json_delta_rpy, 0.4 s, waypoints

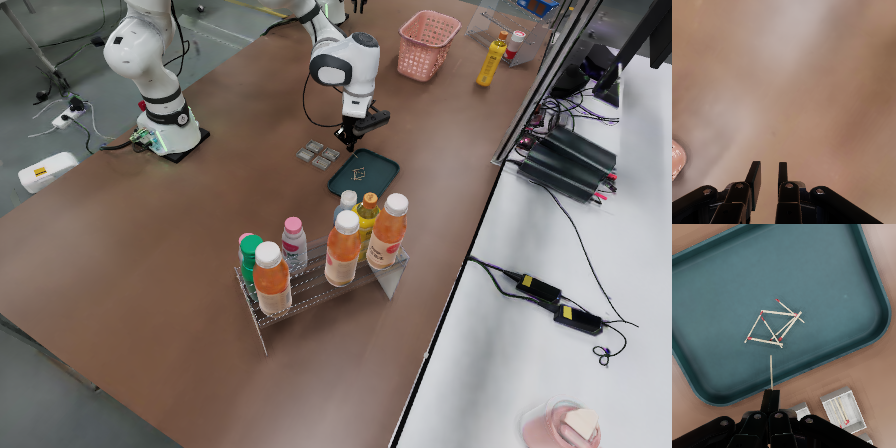R 534 -301 73, -1 0 -100, -43 -90 1, 1. L 320 124 292, 4 -7 -100, -80 -60 1, 18. Camera 888 -1139 884, -24 54 -81, 87 49 6

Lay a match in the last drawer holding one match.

{"right": {"position": {"x": -120.4, "y": -36.1, "z": 1.6}, "rotation": {"roll": 2.7, "pitch": 6.0, "yaw": 18.0}, "grip": 0.00}, "left": {"position": {"x": -0.1, "y": 0.1, "z": -0.1}, "grip": 0.20}}
